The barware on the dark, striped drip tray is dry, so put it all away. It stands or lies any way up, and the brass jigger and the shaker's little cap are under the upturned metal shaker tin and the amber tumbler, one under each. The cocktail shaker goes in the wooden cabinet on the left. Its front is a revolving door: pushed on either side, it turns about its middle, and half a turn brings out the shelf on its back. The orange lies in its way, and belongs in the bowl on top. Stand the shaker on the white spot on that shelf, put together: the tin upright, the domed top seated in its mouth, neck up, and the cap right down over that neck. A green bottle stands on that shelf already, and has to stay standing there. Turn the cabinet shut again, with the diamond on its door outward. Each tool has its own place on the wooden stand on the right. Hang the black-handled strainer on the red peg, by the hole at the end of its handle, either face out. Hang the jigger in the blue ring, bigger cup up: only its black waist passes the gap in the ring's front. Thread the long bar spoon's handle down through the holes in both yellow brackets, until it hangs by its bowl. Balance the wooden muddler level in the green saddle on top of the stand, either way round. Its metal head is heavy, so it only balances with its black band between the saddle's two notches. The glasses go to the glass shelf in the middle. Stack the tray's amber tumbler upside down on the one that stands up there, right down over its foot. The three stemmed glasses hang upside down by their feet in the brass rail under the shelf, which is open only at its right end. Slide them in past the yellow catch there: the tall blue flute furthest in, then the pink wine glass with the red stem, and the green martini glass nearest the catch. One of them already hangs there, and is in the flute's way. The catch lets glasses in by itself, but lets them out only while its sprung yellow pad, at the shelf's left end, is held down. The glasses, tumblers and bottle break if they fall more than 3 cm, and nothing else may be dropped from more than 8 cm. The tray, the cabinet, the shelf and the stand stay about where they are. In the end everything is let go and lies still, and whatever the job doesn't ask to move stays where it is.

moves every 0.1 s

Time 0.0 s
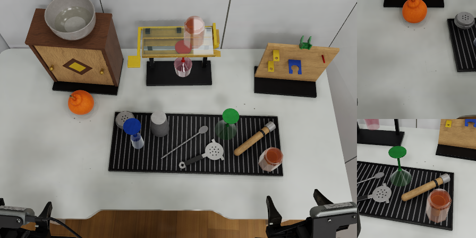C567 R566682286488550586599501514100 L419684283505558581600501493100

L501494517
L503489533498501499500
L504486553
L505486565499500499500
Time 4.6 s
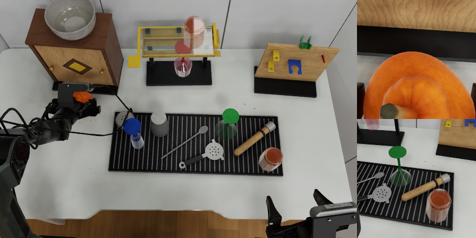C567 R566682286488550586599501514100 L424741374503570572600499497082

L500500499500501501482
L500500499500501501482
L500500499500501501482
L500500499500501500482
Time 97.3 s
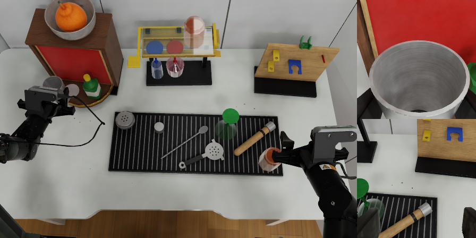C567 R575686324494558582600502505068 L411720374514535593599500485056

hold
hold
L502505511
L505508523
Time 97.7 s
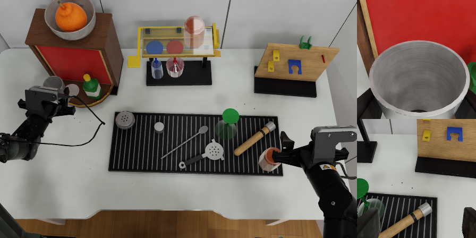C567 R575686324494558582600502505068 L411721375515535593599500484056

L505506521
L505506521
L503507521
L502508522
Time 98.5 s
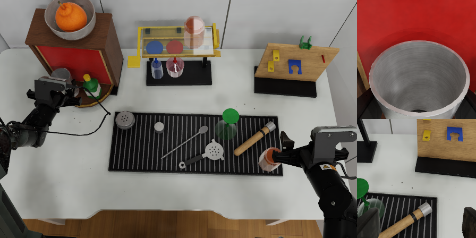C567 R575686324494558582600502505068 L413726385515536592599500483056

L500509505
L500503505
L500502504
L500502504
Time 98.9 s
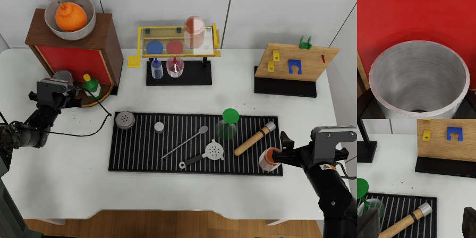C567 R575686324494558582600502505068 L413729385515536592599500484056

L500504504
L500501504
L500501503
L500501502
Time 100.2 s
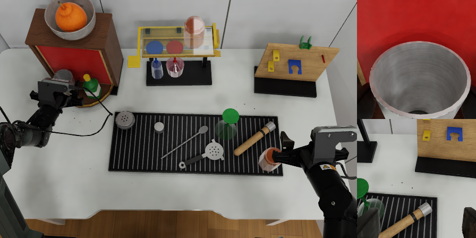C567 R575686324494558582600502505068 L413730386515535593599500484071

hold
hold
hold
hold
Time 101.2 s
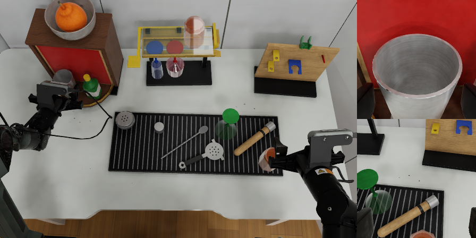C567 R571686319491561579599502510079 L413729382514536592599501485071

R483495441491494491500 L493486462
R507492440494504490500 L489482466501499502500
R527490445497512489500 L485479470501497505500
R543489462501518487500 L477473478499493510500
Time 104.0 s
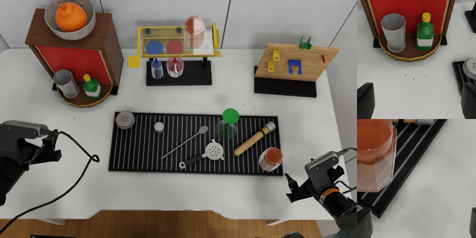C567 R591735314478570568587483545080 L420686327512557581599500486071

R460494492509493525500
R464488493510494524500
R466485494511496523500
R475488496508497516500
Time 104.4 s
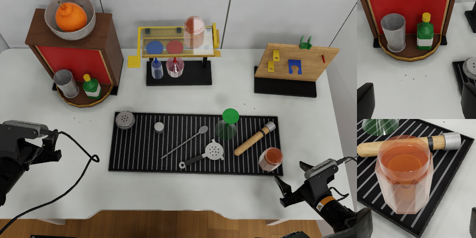C567 R583732312461556573588499547080 L420686327512557581599500486071

R483491498505497509500
R490494499503497504500
R492496499502498503500
R493496499501498503500
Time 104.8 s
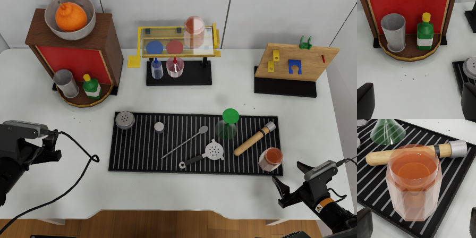C567 R581731312459553574588501548080 L420686327512557581599500486071

R492497499501498503500
R493497500501499503500
R495498500
R497499500
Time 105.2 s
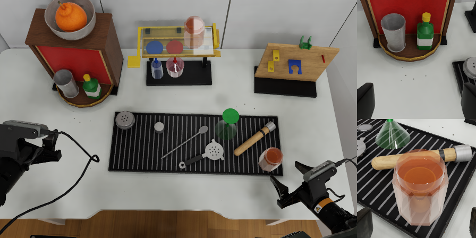C567 R579731311457551574587502549080 L420686327512557581599500486071

hold
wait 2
R495506509
R490512518
R488515525
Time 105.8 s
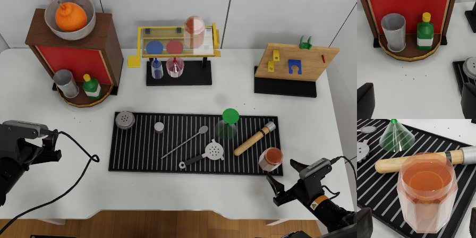C567 R576733314454551573586504550080 L420686327512557581599500486071

R491517527
R494513523501502498500
R497511519501502497500
R500508517501502497500
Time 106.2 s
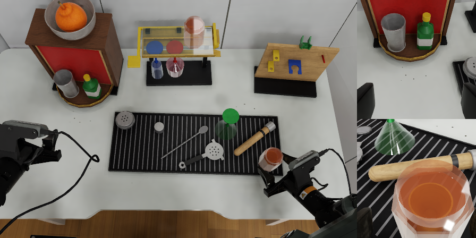C567 R572737320455551573587505550080 L420686327512557581599500486071

R501507516501501497500
R503505512502501497500
R504503508502501497500
R505501506502501497500
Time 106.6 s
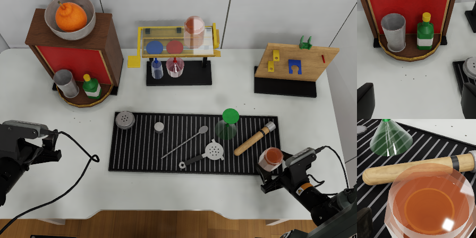C567 R571739322456551574587505549080 L420686327512557581599500486071

R505500505
R504500504501500498492
R504500504501500498492
R504500503501500498485
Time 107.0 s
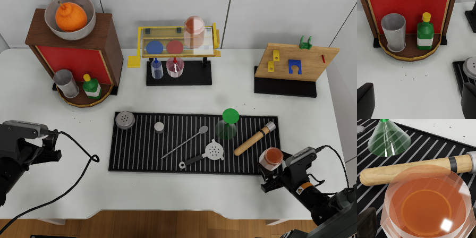C567 R572739323456551574587504549070 L420686327512557581599500486071

R503500502501500498485
R502500501500500499485
R501500501500500500485
R500500500500500500486
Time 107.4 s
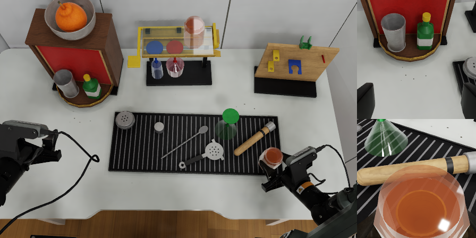C567 R572739324457551574587503549056 L420686327512557581599500486071

R500500500500500500492
R500500500500500500492
R500487500500500500492
R500475500
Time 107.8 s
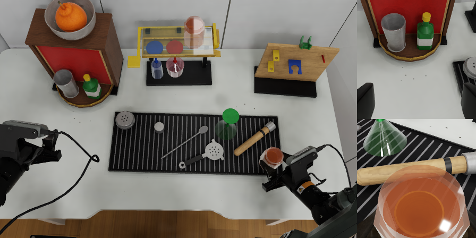C567 R573737324458552574588501548056 L420686327512557581599500486071

R500463500
R497458499
R496460497
R495464496
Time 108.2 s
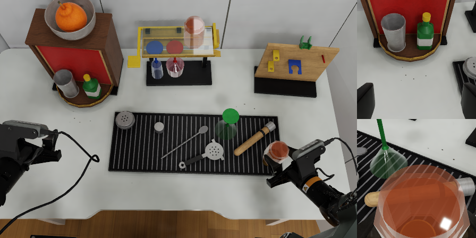C567 R573725324457551574587502549056 L420686327512557581599500486071

R497477497
R500488499
R501495500
R502497501
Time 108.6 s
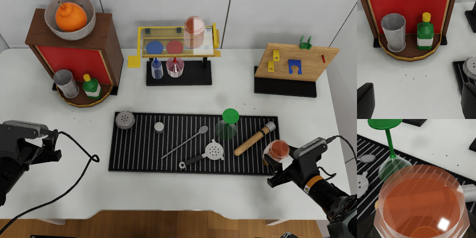C567 R571721323456552573587504549056 L420686327512557581599500486071

R503497501
R502497501
R502497501
R501498501
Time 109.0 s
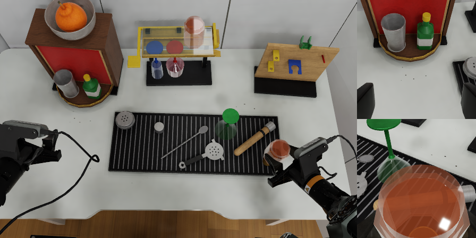C567 R572721323457552574587503549056 L420686327512557581599500486071

hold
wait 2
R511498514501502494490
R521497528502503488490
R530491545503506482490
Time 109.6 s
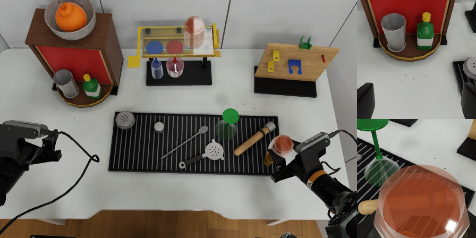C567 R576720328462554575587495548056 L420686327512557581599500486071

R534486555505509480490
R530477561506511481490
R524471562507511483490
R514463561507511487490
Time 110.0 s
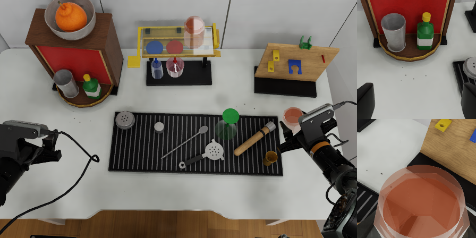C567 R584713348480554582588474539056 L420686327512557581599500486071

R505458558507511490490
R493454554506511494490
R485452550506510497490
R473450543505508501490
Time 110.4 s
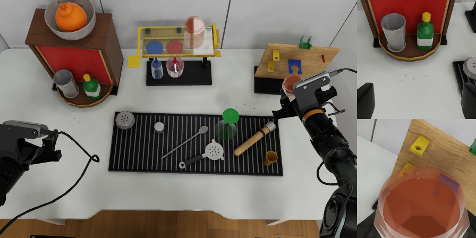C567 R582699366493549587590465527056 L420686327512557581599500486071

R465450537504507504490
R455453529502505508490
R449454522501504511490
R443458513499502513490
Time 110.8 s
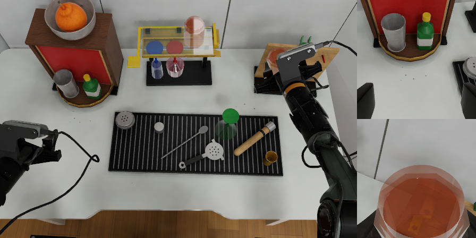C567 R567685376494546588593470522056 L420686327512557581599500486071

R440460507498500513490
R437463499496497514490
R435465494495495514490
R433467487494492514490
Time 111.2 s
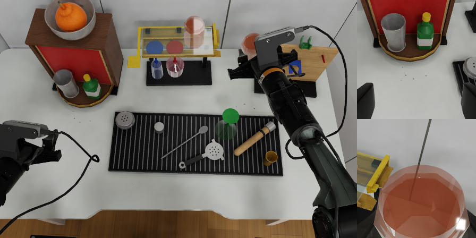C567 R547674377485548586596486525056 L420686327512557581599500486071

R432468482493491514490
R438471479494490512490
R443474477494490511490
R463482484496493506490
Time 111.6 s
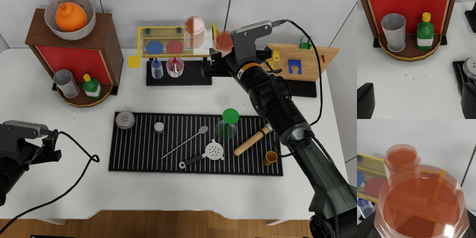C567 R528666371470551580594501534056 L420686327512557581599500486071

R480489490498496503490
R492493495
R495495497
R497494498
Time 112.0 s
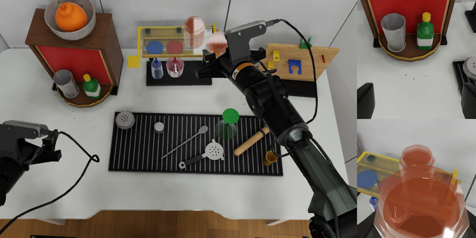C567 R526665370468553579593503536056 L420686327512557581599500486071

R497494498
R497494498
R497495498
R497497499
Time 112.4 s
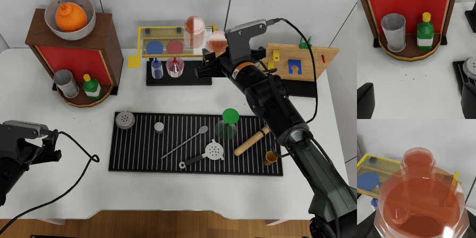C567 R525664370468552579593503536056 L420686327512557581599500486071

R498499499
hold
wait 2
R496500512
R492500524
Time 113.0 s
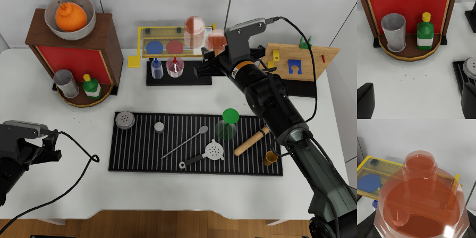C567 R524662371467551580593503537056 L420686327512557581599500486071

R488501535
R487505539
R487508540
R488507540
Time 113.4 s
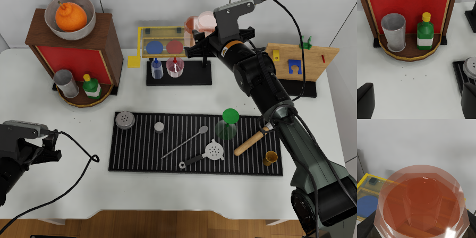C567 R519661383466550580593503537056 L420686327512557581599500486071

R490506537
R491507533
R493507527
R497507518
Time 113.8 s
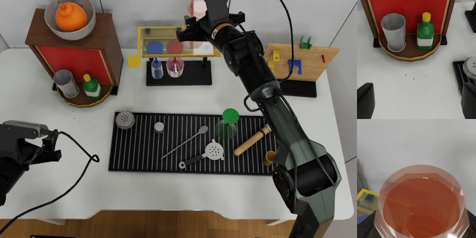C567 R514661393466551579593503538056 L420686327512557581599500486071

R499508515
R499508514
R499508515
R500508514
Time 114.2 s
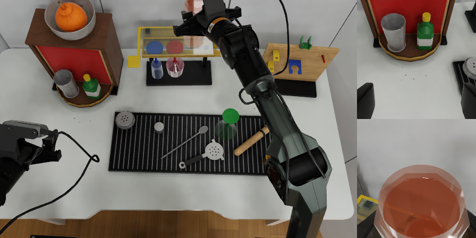C567 R513661396466551579593503538056 L420686327512557581599500486071

R501508512
R502511509
R503513507
R503515506
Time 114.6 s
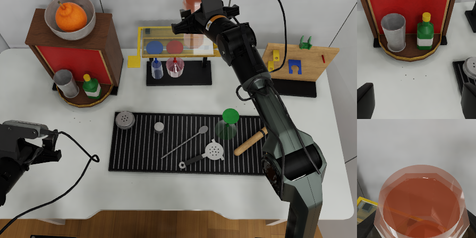C567 R512662398466551579593503538056 L420686327512557581599500486071

R504514505
R504512505
R504510505
R504508505
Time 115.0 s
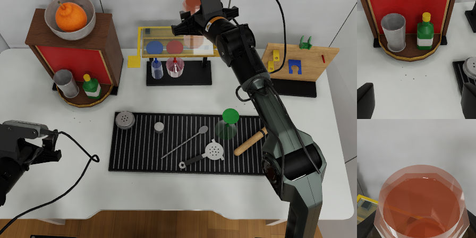C567 R512663398466552579592503538056 L420686327512557581599500486071

R504508505
R504508505
R504507504
R503506503
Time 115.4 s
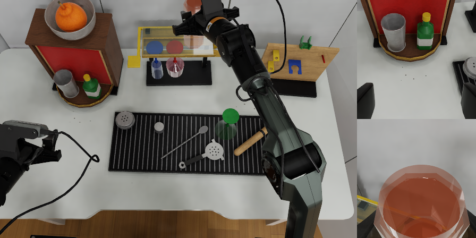C567 R513665399467552579593503537056 L420686327512557581599500486071

R501503501
hold
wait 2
R500501500
R500502500
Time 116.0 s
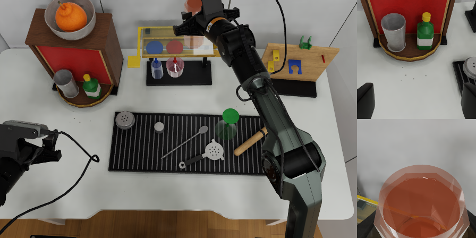C567 R513666399467552579593503537056 L420686327512557581599500486071

R500504500
R500504500
R500504499
R500504499
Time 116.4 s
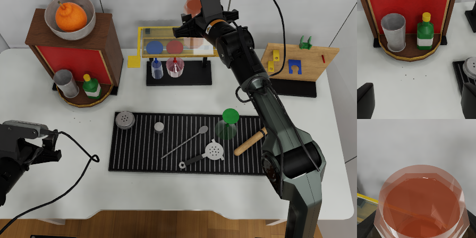C567 R513668399467552578593503537056 L420686327512557581599500486071

R500503499
R500502500
R500502500
R500502500
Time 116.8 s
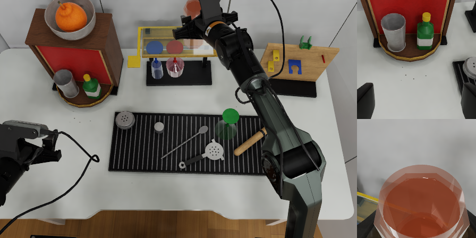C567 R512669400467552579593503537056 L420686327512557581599500486071

hold
hold
R501501498
R501501498
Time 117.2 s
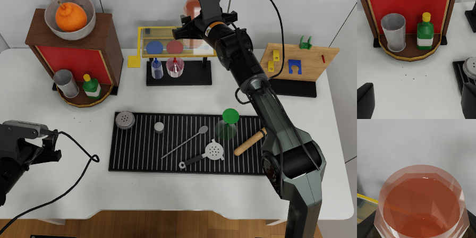C567 R512670400467551579593503537056 L420686327512557581599500486071

R501501498
R501501499
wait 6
R501501499500500500520
R501501499500500500520
R500501500500500500513
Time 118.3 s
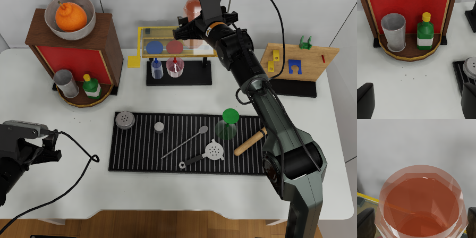C567 R512669399467552579593503537074 L420686327512557581599500486071

hold
R500502501
R500502501
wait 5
R504494489
R508487477
R511480468
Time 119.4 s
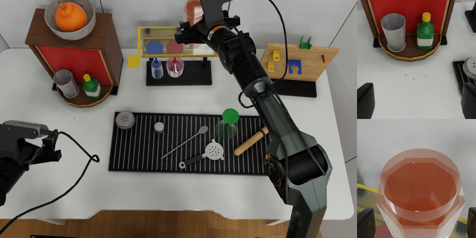C567 R514669395467554578593503537075 L420686327512557581599500486071

R512471465
R522476475505501498500
R532485485507504496500
R546501500510506491500
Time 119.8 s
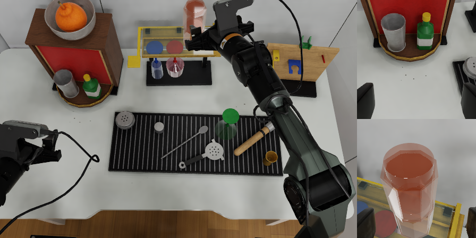C567 R522664387470551581594501535075 L420686327512557581599500486071

R558512511512508488500
R562519511514506487500
R562522507515503486500
R555527494514497486500
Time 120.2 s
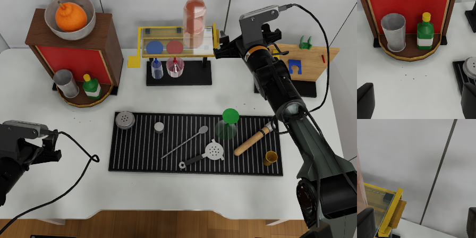C567 R543673390482544588595485527075 L420686327512557581599500486071

R548531485513493486500
R532535471510487489492
R519539462506483493492
R503539453502480497485
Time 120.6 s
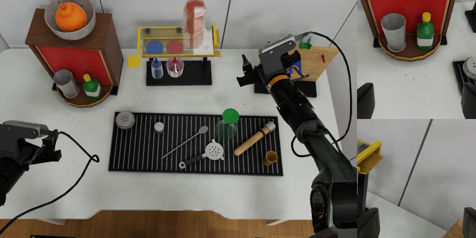C567 R556687381477539589589472536065 L420686327512557581599500486071

R495537448500479500485
R487534444497479504485
R483531441495480506485
R479529440494481510485
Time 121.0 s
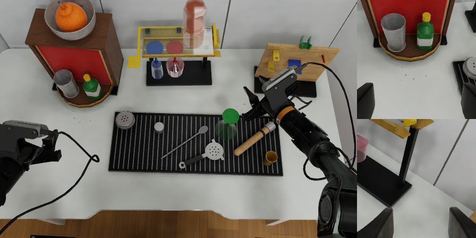C567 R554700362457541580581478555042 L420686327512557581599500486071

R477529439493482512488
R479537447493483514494
R482546456493484515500
R490549473495487513500
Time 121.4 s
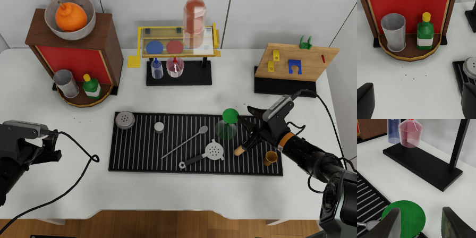C567 R549712346438539568572496569033 L420686327512557581599500486071

R495547486497491510500
R498529494499494506500
R498514497501497503500
R498503499
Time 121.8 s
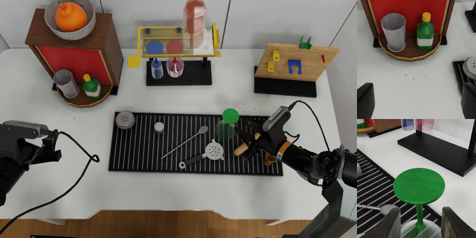C567 R549721343432536564569503572033 L420686327512557581599500486071

hold
hold
hold
hold
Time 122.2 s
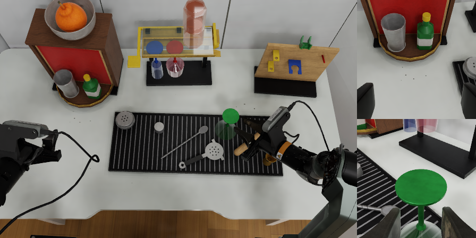C567 R548721343431535563568503573033 L420686327512557581599500486071

hold
hold
hold
hold
R494508505
